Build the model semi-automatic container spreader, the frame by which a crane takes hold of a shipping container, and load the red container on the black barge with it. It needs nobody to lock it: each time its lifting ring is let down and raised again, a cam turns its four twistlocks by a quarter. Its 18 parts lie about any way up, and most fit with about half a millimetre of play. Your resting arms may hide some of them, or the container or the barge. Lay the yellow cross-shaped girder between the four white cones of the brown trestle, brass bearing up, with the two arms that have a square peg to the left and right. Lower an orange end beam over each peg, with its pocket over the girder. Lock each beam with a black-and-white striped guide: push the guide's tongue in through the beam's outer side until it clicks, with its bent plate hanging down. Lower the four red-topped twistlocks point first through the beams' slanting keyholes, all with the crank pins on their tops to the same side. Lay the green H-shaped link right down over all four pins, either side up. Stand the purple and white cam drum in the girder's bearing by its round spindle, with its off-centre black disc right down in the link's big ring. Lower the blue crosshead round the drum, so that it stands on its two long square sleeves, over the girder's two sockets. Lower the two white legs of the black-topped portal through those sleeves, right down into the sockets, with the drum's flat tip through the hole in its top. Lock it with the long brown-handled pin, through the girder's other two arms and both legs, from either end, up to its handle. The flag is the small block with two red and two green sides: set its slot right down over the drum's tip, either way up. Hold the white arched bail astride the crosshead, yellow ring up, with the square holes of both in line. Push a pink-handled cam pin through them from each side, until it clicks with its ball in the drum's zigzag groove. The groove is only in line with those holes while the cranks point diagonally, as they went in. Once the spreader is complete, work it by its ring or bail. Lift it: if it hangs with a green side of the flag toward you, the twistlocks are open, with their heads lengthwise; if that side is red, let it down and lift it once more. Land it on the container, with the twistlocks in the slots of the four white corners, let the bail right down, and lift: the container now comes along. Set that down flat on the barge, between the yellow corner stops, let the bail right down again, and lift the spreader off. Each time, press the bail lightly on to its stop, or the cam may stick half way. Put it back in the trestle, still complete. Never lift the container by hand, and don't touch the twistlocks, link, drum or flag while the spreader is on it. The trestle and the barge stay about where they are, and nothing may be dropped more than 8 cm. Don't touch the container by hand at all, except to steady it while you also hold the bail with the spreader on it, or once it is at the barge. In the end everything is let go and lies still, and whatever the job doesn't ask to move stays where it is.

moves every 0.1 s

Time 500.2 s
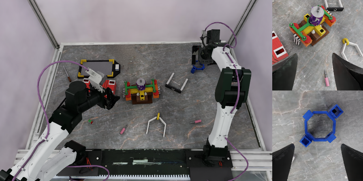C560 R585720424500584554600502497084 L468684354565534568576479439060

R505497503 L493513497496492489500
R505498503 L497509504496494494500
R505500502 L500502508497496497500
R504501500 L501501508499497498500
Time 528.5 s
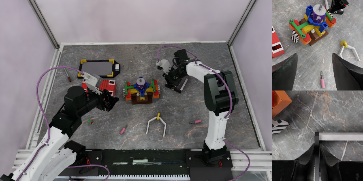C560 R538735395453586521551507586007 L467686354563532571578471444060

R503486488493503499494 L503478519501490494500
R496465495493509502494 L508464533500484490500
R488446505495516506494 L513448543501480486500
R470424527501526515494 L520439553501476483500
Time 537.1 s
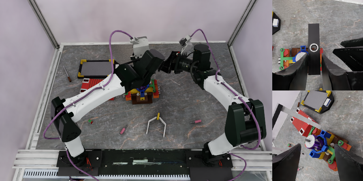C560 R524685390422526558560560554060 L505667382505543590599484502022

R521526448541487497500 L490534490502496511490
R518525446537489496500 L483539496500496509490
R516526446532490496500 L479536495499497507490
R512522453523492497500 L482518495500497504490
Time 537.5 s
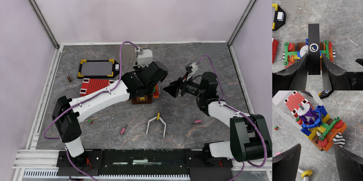C560 R531701372419516556557543570060 L503680380500546589600494503022

R509520461514494498500 L484505496501497502490
R505508477510495499500 L486494498502498501490
R502499489508496500500 L487493498502498500490
R500493496507497500500 L486494498502498501490
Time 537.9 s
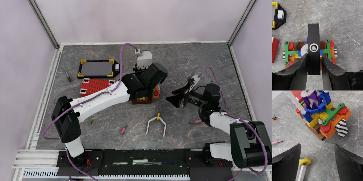C560 R533705365418514555556537574060 L503681380500546589600494503022

R499493497505498500500 L486495497502497501490
R499495497504498500500 L487496498501498502490
R499496497503498500500 L491499499
R499498497 L494503500
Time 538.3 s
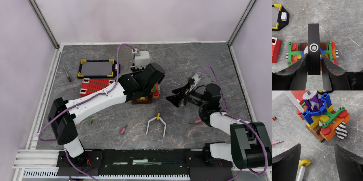C560 R533704365417512554555534576060 L500679379499544590600493505022

R499499497 L496505500
R500500498 L497505501
L498503501
L498503501
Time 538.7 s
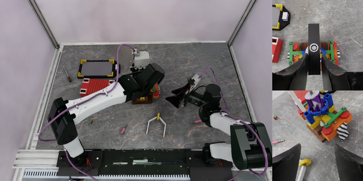C560 R533704365416512554554534577060 L500680379498544590600494505022

L499502500
L500503500
L500502499
hold
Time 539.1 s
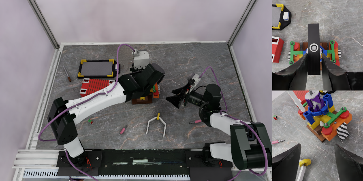C560 R533704365416512554554534577060 L499680379497544590600495505022

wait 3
L502501500
L502501501
hold
L500501503500499500490
L499502505
L499503505
L500504505499499501490
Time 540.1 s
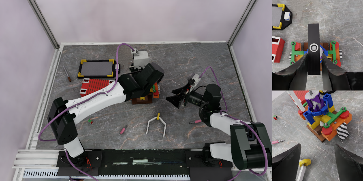C560 R533704365416512554554534577060 L499680380497545589600496506022

L502505503
L503506503
L503504502
L503502502
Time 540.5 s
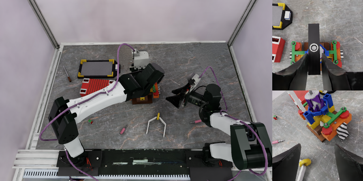C560 R533704365416512554554534577060 L499681380496545589600497506022

L503501502
L503501502
L503501502
L503500502
L502498502
L501497501
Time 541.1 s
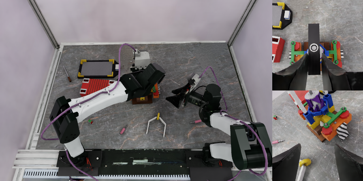C560 R533704365416512554554534577060 L499682380496546589600498506022

L501497501
hold
hold
hold
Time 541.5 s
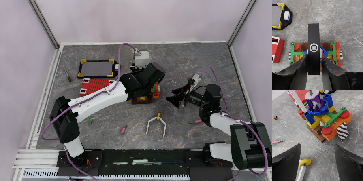C560 R533704365416512554554534577060 L499681381496545589600497506022

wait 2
L501502498
L503504496499501501490
L504506497
L505509498
L505511498498501502490
L505512498498501503490
L505511498
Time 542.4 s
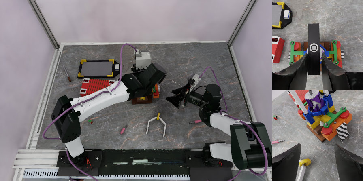C560 R533704365416512554554534577060 L500684381495546588600499506022

L505509498
L504506498
L504505498
L504504497
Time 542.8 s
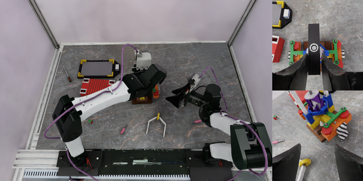C560 R533704365416512554554534577060 L500685381494547588600500506022

L504503497
L504503497
L504503497
L503503498
L502502499
L502501499
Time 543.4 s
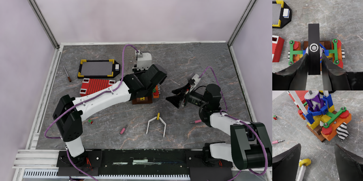C560 R533704365416512554554534577060 L500686381495547588600500506022

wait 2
L501500500501499499490
L502499500501499498490
L502502501501499497490
L502505501501499497490
L502509501501499498490
L501512501
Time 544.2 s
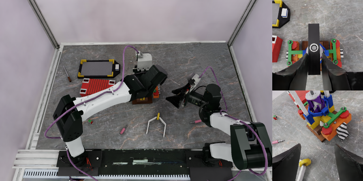C560 R533704365416512554554534577060 L501686381495547588600499506022

L500510501
L500511501
L500511500
L500509500
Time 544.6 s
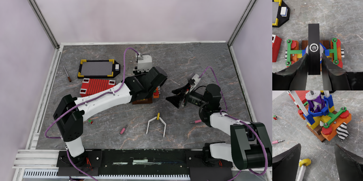C560 R533704365416512554554534577060 L501689381495547588600499506022

L499509500
L498509499500499500490
L497509499
L497507499
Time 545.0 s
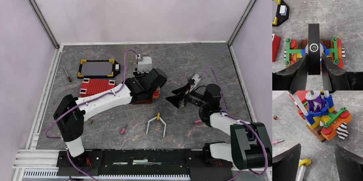C560 R533704365416512554554534577060 L501691380495547588600499506022

L497505500
L497504500
L497503500
L497503500
L497503500
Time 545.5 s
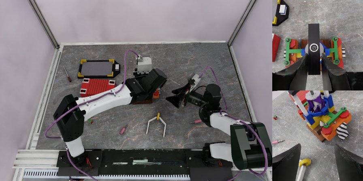C560 R533704365416512554554534577060 L501691380495547588600499506022

L497502500
L498501500
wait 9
L497499501
L496499502500499501490
L496499502
L496499501
L496499501
L496499501
L496499501
L497499501
L497499501
L497499501
L497499501
L497499501
L497499501
L497499501
L498499501
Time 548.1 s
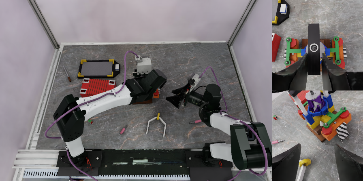C560 R533704365416512554554534577060 L500692380494547588600499507022

L498499501
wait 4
L503499499
L505500499501500499490
L506503499
L506506499
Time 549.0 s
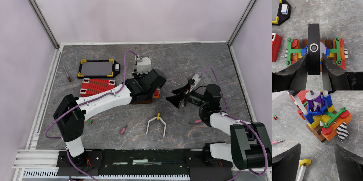C560 R533704365416512554554534577060 L500692381493546588600500508022

L506507499501501498490
L506510499501501499490
L506511498
L505510498500501500490
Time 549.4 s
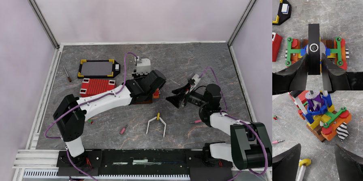C560 R533704365416512554554534577060 L499693381493546589600500508022

L506510497
L506510498
L506510498
L506510497
L506510497
L506510498
L506510498
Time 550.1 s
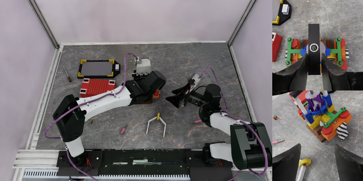C560 R533704365416512554554534577060 L499693381493545589600500508022

L506510498
L505510498
L504509499
L503506500
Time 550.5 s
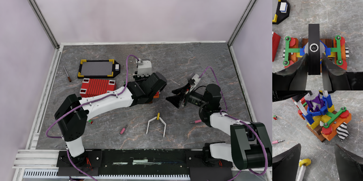C560 R533704365416512554554534577060 L500696380493545589600501508022

hold
L500495499
L500494499
L500495499
L500495499
L500495499
L500495499
L500495499
L500495499
L500495499
L500495499
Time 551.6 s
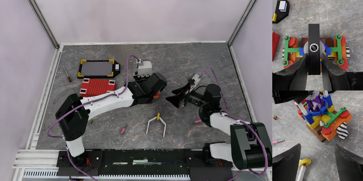C560 R533704365416512554554534577060 L500697380493546588600501508022

L501495499
L501496499
L501496499
L501497499
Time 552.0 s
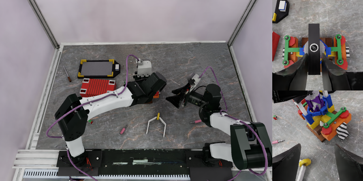C560 R533704365416512554554534577060 L500697380493547588600501507022

L501497500
L501498500
hold
hold
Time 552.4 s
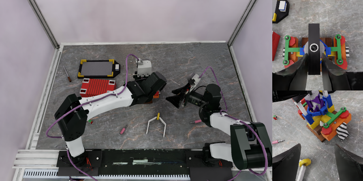C560 R533704365416512554554534577060 L500696380493547588600500507022

hold
L499502504
L498504506502498500490
L498504506
L500507505
L500509505
L499512504
L498514503501499501490
L498514503
L498513504
L498512504
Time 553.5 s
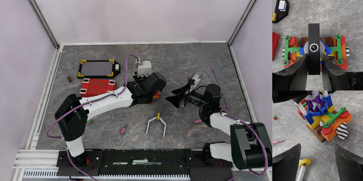C560 R533704365416512554554534577060 L500697380493547588600500507022

L498512504
L498512504
L498512504
L498510503
L499508503
